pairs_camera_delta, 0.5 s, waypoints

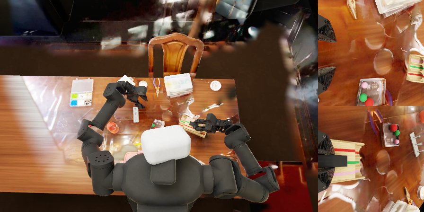R 238 125 1324, -65 1 76, 39 -86 34, 22. L -95 -15 1349, 49 42 77, -24 91 -34, 44. Camera 1345, -1 -35 -94

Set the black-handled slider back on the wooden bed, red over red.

R: position x=+0 y=+4 z=+5 rotation rx=+0.5 ry=+0.7 rz=+0.4 grip=-22 | L: position x=+0 y=+0 z=+0 rotation rx=+0.0 ry=-0.1 rz=+0.0 grip=+1
